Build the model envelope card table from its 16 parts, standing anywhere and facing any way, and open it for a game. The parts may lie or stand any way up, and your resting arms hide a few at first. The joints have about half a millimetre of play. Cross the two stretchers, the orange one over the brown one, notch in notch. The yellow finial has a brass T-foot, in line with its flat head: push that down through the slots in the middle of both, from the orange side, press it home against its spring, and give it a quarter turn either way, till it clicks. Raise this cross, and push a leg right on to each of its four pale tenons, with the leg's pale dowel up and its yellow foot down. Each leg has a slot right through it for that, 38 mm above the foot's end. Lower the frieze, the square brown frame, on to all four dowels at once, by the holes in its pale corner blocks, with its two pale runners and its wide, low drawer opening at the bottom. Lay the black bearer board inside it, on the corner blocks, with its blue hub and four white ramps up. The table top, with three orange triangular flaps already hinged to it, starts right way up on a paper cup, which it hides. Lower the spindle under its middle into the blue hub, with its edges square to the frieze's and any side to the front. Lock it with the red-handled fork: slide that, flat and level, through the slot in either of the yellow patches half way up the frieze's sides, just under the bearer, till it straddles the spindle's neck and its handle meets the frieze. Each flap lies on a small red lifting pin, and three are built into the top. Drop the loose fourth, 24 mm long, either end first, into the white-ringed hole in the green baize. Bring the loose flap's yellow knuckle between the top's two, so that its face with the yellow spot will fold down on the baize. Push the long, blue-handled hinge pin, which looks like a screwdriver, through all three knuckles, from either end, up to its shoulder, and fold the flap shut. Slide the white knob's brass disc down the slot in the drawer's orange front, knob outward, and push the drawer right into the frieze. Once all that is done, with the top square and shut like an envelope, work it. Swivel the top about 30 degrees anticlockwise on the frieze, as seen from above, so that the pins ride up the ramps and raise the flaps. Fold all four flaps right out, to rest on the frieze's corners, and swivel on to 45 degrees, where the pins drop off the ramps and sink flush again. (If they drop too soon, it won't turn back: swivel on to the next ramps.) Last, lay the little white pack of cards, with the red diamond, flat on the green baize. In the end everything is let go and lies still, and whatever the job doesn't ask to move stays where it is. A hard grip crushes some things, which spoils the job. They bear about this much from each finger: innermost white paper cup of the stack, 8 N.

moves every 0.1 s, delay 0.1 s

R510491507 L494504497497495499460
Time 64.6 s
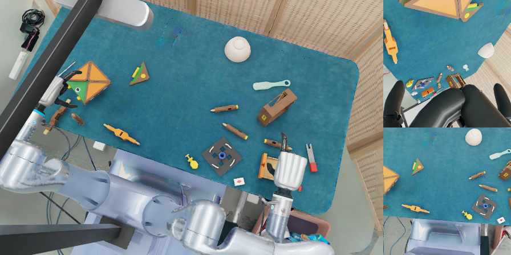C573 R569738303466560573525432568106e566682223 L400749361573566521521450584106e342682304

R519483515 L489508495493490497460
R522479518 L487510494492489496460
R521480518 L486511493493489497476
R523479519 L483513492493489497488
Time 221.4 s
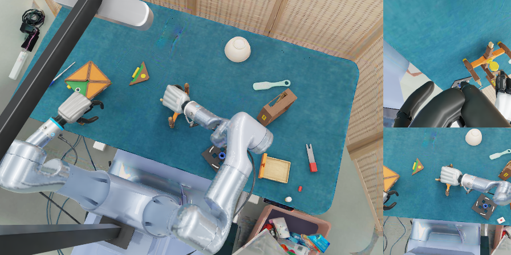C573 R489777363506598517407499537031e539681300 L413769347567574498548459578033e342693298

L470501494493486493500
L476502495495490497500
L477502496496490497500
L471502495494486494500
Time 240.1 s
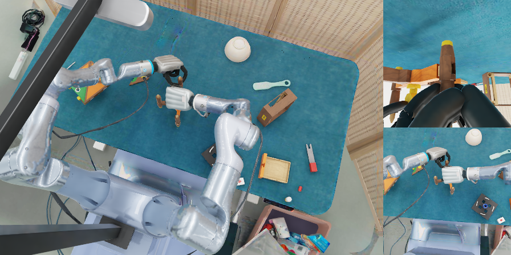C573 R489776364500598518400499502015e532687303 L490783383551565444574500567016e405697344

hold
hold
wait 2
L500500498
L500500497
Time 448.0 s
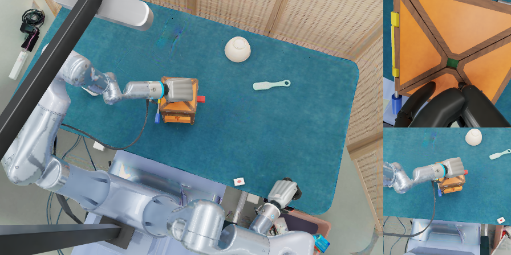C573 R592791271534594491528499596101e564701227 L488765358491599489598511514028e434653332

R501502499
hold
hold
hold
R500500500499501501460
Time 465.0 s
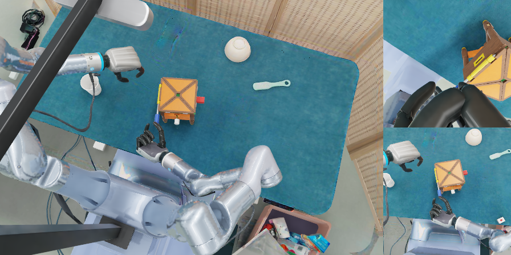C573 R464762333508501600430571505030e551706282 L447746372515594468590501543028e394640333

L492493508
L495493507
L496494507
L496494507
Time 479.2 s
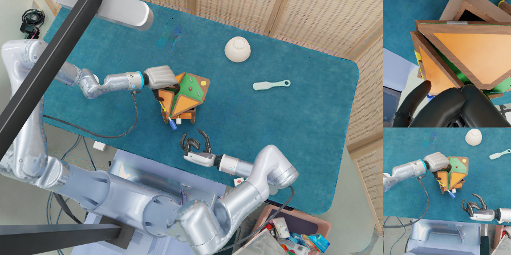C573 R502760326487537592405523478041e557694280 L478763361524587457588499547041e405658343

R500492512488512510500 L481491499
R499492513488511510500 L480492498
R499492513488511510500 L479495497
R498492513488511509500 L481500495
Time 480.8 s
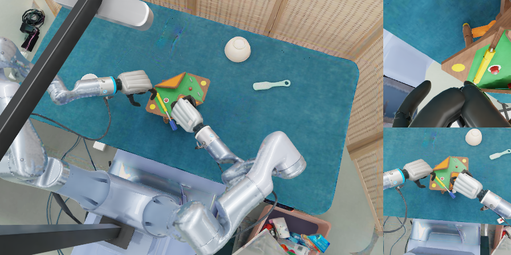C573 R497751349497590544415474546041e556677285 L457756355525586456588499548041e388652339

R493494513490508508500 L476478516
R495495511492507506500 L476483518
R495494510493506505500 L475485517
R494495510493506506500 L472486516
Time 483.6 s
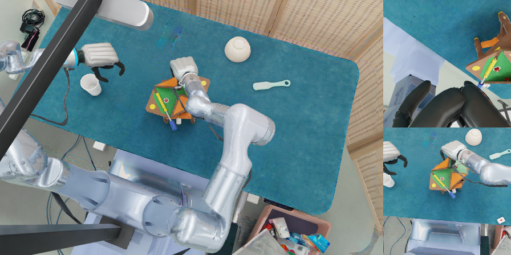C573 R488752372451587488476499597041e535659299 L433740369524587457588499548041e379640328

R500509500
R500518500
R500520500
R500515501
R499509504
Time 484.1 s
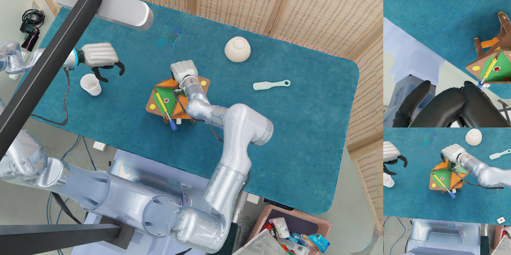C573 R488759371452587488475500597041e535664300 L433740369524587457588499548041e379640328

R498507506
R496503510
R495500512
R495494516
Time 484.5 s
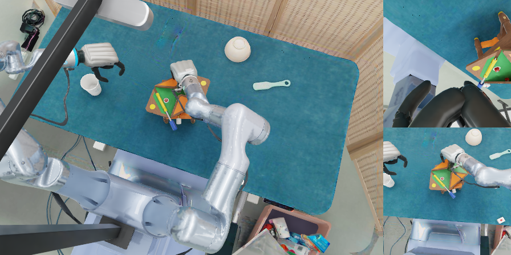C573 R487761375451587488476499597041e533666301 L433740369524587457588499548041e379640328

R496492517
R495493519
R494496520
R493500518
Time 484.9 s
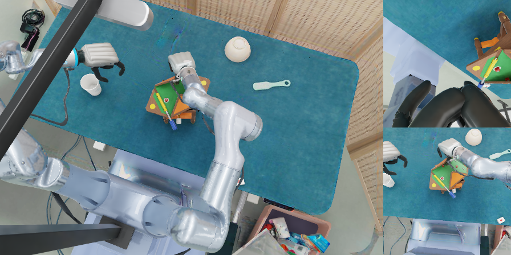C573 R485758382451587488476499597041e528666303 L433740369524587457588499548041e379640328

R493503515
R494506510
R495507508
R496507507
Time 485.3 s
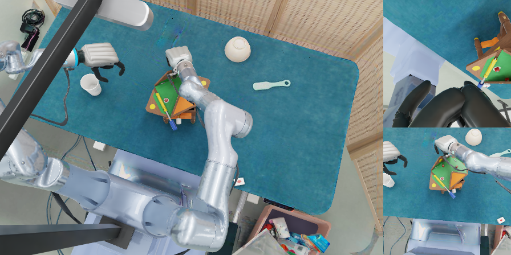C573 R483760387451587489476499597041e524669305 L433740369524587457588499548041e379640328

R496507507
R495506509
R494504510
R496501506
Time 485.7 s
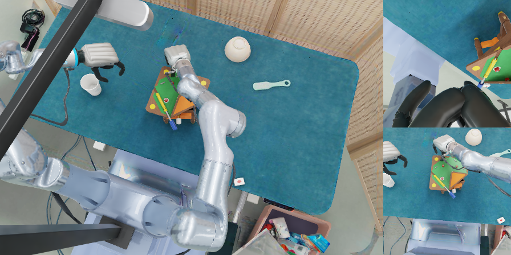C573 R481762391451587488476499597041e521672307 L433740369524587457588499548041e379640328

R497492506
R496484507
R498486507
R501494504
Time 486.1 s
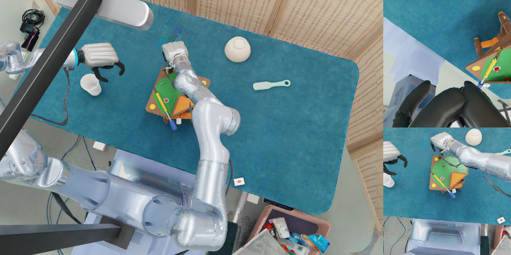C573 R479758393451587488476499597041e518671307 L433740369524587457588499548041e379640328

hold
hold
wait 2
R501489498
R502478496
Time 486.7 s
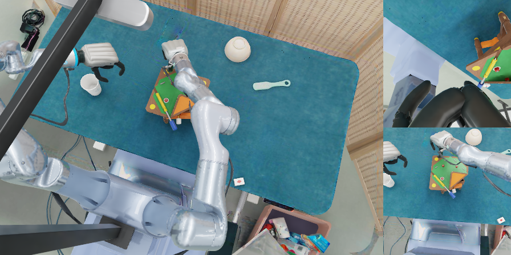C573 R480758392451586488476500597041e519668306 L433740369524587457588499548041e379640328

R507471484501496499500
R512471471501494499500
R513480465500494501500
R513487466500494501500
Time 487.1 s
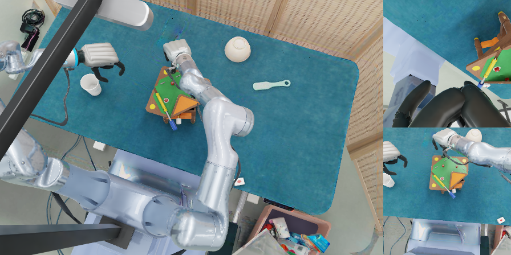C573 R483747383453587486469499595041e527659301 L433740369524587457588499548041e379640328

R513492466500495501500
R513495467500495501500
R512500467500495500500
R512502467500495500500
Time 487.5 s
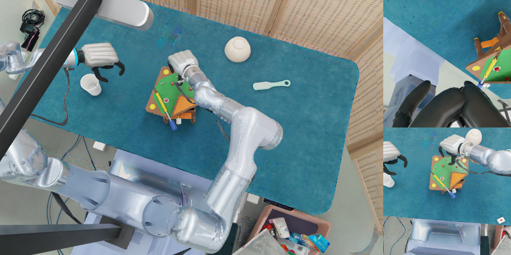C573 R489747369454587481462500592041e541657294 L433740369524587457588499548041e379640328

R511510470500495501500
R511518473500495501500
R507517480500496501500
R501517490
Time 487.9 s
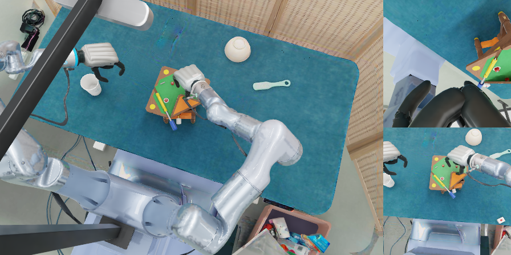C573 R493752359456587478456500590041e550662288 L433740369524587457588499548041e379640328

R498519498
R498518500
R499514501
R500509499
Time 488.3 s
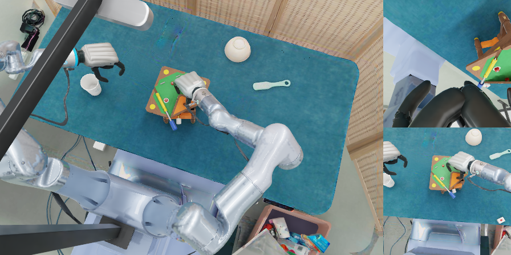C573 R493759358456587478455500589041e553668287 L433740369524587457588499548041e379640328

R501507496
R505503493
R508500491
R513494490
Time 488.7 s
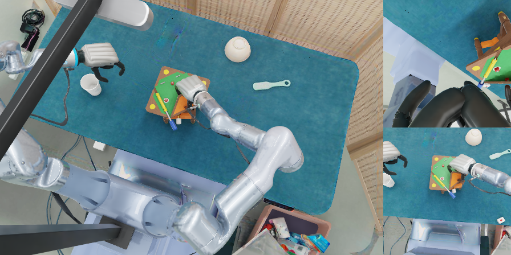C573 R495761355455587478455500589042e555671285 L433740369524587457588499548042e379640328

R514490489
R515491487
R514494485
R511499485
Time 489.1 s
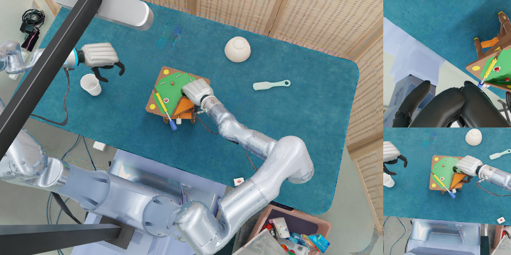C573 R501759350455587478455500589042e560670279 L433740369524587457588499548042e379640328

R508502487
R505504490
R503505493
R502506493
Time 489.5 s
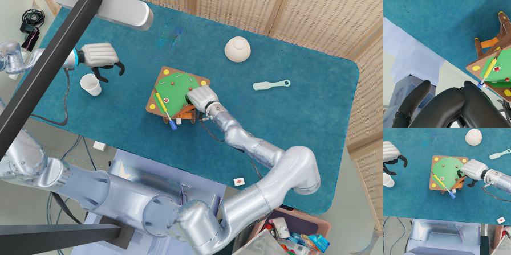C573 R504760346456587478455500589042e563671274 L433740369524587457588499548042e379640328

R502506493
R503504491
R503502490
R502500494
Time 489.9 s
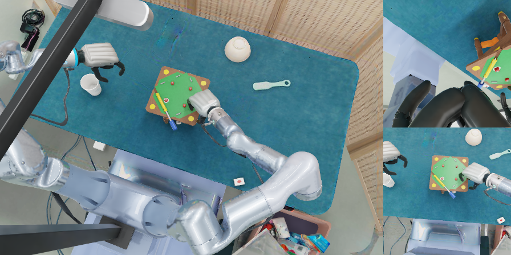C573 R505763342455587478455500589042e564673271 L433740369524587457588499548042e379640328

R503491496
R504482494
R503486495
R501494499
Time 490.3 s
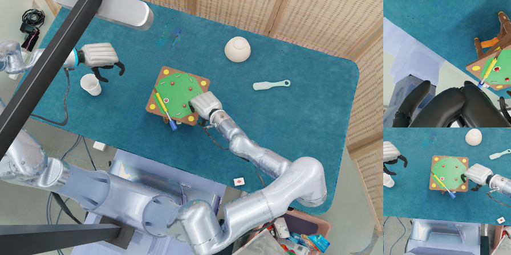C573 R507759340456587478455499589042e565671268 L433740369524587457588499548042e379640328

hold
hold
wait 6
R501494498 L511503491501502496489
R503487496500501501500 L523505482501503492489
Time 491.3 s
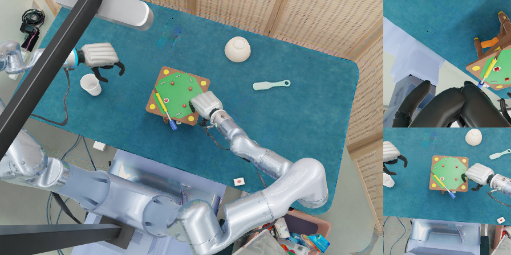C573 R507758340455587478455499589042e566669266 L434741369525588458589497546041e379641329

R505484496 L529506477499503491494
R513491489499503502500 L528506478499503492500
R520498482498504504500 L529506477500503492500
R524502478498504504500 L529506477500502492500
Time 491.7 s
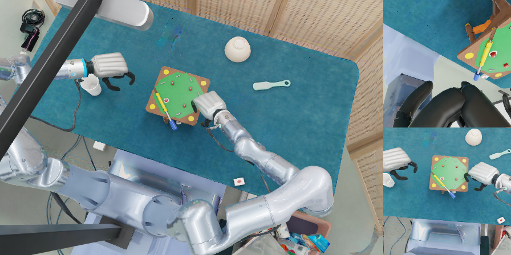C573 R511754335452585479458499591042e567668258 L446743359532585458590487541035e378647333

R525505477499504504500 L529507477499502492500
R525509476499504505500 L529508477499502492500
R526512475498505505500 L529508477499502492500
R525514477498505505500 L529509478499502493500
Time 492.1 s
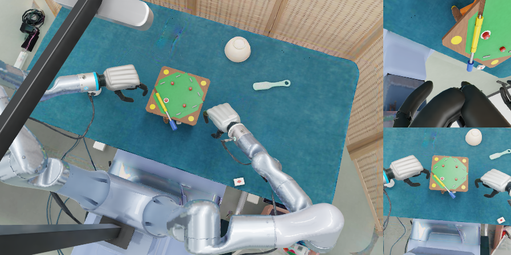C573 R521756326446582480462498593042e570677240 L458746350539581457590477538035e378656337

R525516477498505505500 L529511478499502493500
R524516477498505505500 L529511478499502493500
R524517477499504505500 L528513478499502493500
R523518477499504505500 L528515479499502493500e505541508
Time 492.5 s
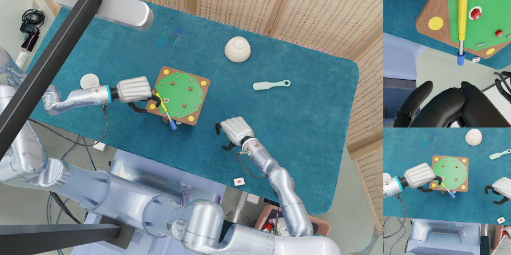C573 R530763317441578480466498594042e567687226 L469751342545578456589468534035e381668342

R523518477498505505500 L527517481499502494500
R523519478498505504500 L524520485499501495500
R522521478498505504500 L521522488500501496500
R521521478498504505500 L518522489500501497500
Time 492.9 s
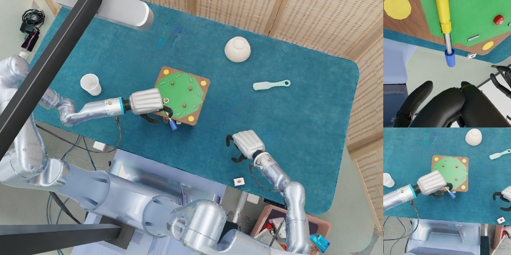C573 R539770308436575482472498596042e562695218 L479759336549575455587462532035e384682344

R520522478499504505500 L511512493
R520523478499504505500 L504503497
R519524478498505505500
R517525479498505504500
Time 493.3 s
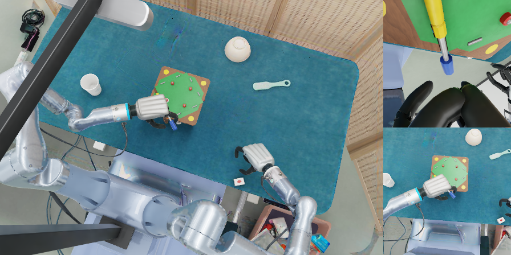C573 R547779299431570484476498597042e558702216 L481762334550574455587461531035e386689344

R514526480498504504500
R511523482499503504500
R509517488499503503500
R504515492499502503500
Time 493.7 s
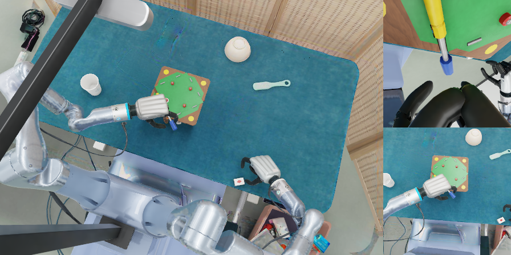C573 R552788292427567486480499598042e556708217 L481762334550574455587461531035e386689344

R500515495
R498514496500501502500
R498511496
R498509496
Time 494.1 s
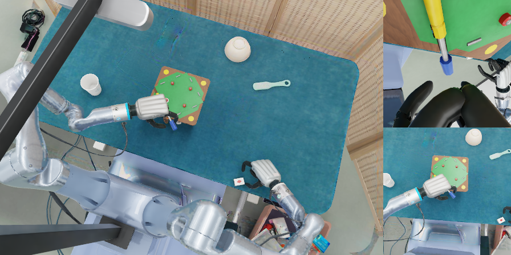C573 R553792290426566487481499598042e555711219 L481762334550574455587461531035e386689344

R498508497
R498508497499501501500
R498508497
R498509497
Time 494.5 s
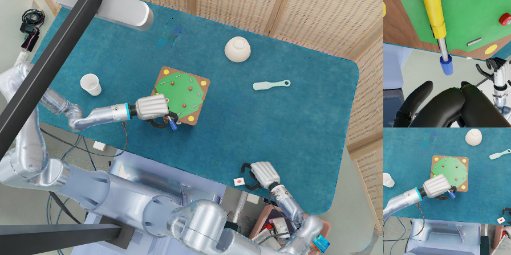C573 R553795289425565487482499598042e555713220 L481762334550574455587461531035e386689344

R498506498
R498503499
R498501499
R498501499
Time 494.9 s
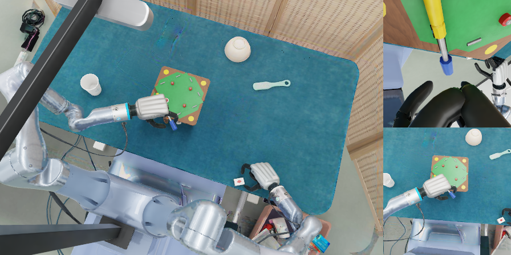C573 R552796289425565487482499598042e554714221 L481762334550574455587461531035e386689344

R498501499
R499501499
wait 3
R497507499500500500496 L503506499
R495512499 L505511498
R494512499 L506512497
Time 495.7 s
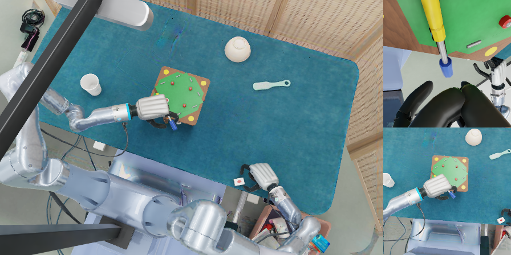C573 R551799288425565487482499598042e554715221 L482764334550574455586461531035e387690344

R496507500 L504507498
R497506499 L503505498
R497506500 L503506498
R496506500 L503507498
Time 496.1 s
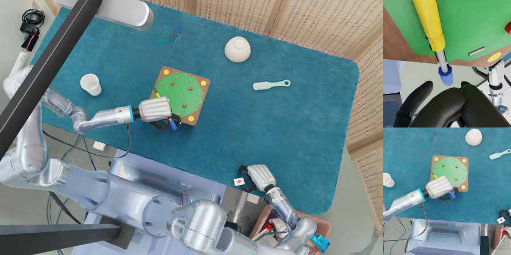C573 R550802288425565487483499598042e553717222 L484766333550574455586461531035e388694343

R497505500 L502505499
R497505499 L502505499
R497506499 L503506498
R497504500 L502505498
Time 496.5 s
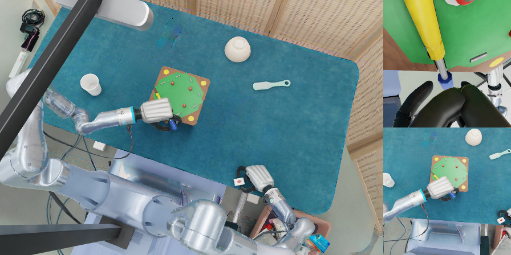C573 R549804288425565487482499598042e552718223 L485768333550574455586461531035e389695343

R498502500 L501502499
hold
hold
hold
R499500501500500500460 L500501499499500500467
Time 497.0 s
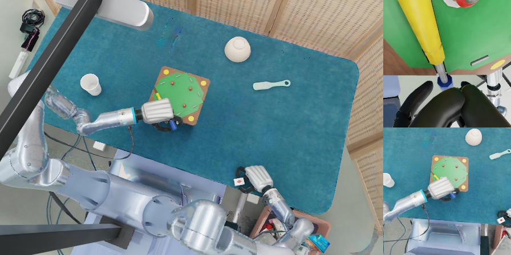C573 R549804288425565487483499598042e552719223 L485769333550574455586461531035e390696343

R499500501500500500460 L500500499500500500467
R500499500500500500480 L500500499500500500490
R501500500500500500480 L500500499500500500490
R501500500500500500480 L500500500500500500490
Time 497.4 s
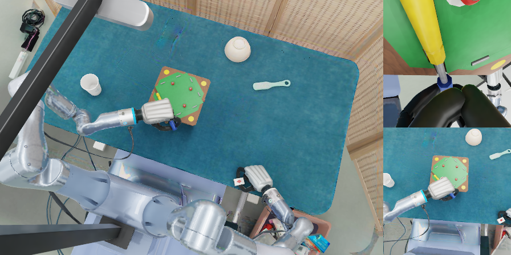C573 R548804288425565487482499598024e552719223 L485769333550574455586461532014e390696343

hold
hold
hold
hold
L506500501500494500490
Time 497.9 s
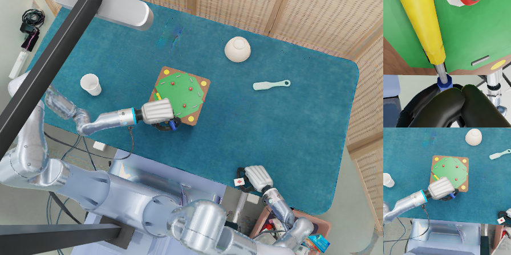C573 R549804288425565487482499598024e552719223 L485769333550574455586461532014e390698342

L513500501500487500490
L516499499498485499490
L514499500497487499490
L510500500498491499490
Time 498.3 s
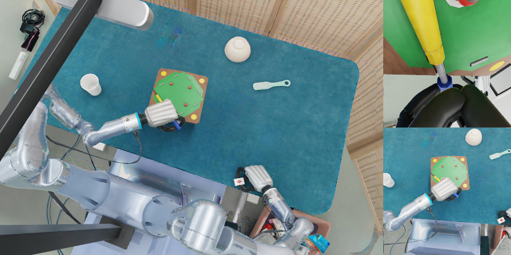C573 R549804288425565487482499598024e552719223 L491769333557574465580461546014e391704340

L508500500499493500490
L507500501499493500490
L507500501499493500490
L505500501500495500490
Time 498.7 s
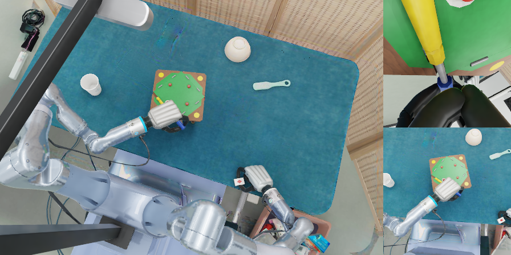C573 R549804288425565487482499598024e552719223 L494769334560574470575461553014e394710338

L506500501499495499490
L506500501500494500490
L505501501500494500490
L503500501499497500490
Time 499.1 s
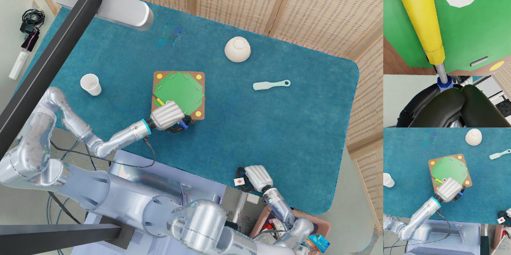C573 R549804288425565487482499598024e552719224 L496769334562574474571461559014e396714336

hold
hold
hold
hold
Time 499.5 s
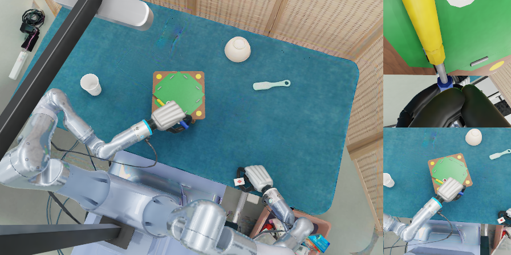C573 R549804288425565487482499598024e552719224 L496769334562574474570461559014e397715335

L502501501500497500490
L505501502500494500490
L505500501500495499490
L502500500
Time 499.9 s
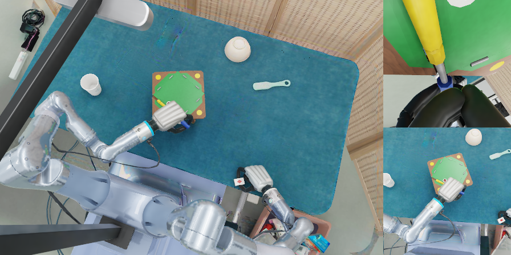C573 R549804288425565487482499598024e552719224 L497769334564574478567461563014e398717334

hold
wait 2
L499500501
L498500502
hold
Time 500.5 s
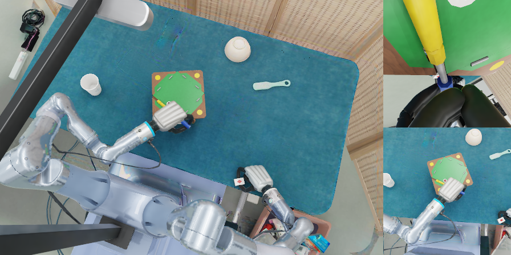C573 R549804288425565487482499598024e552719224 L497769335564574478567460563014e399718333

hold
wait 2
L500500500500500501522
L500500500500500501522
L500500501500500500514
